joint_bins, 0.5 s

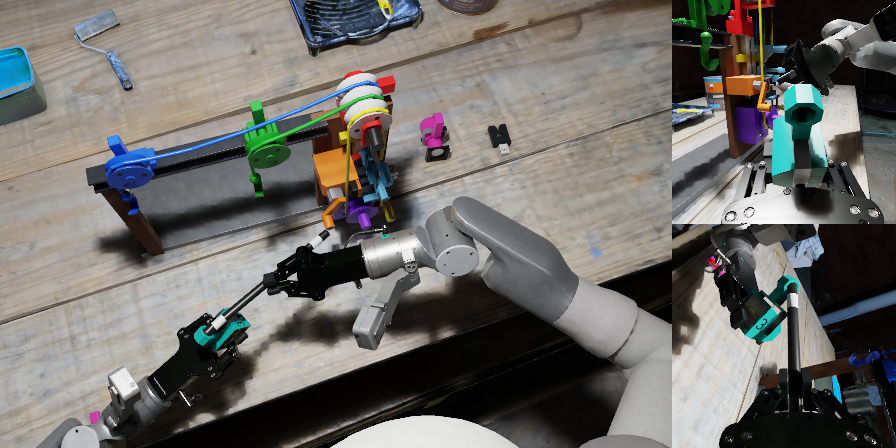R joints 34 44 -46 -104 -3 -26 36, 398 34 219, 13 97 -21, 46 13 88, 11. L joints -54 65 105 -94 -75 -55 -37, 371 117 164, 35 -91 23, -93 -36 -1, 37. Camera 119 34 1067, 37 -12 -92, -31 -95 0

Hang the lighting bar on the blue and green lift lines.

129 126 127 127 127 131 128 0 128 128 128 128 128 128 127 0
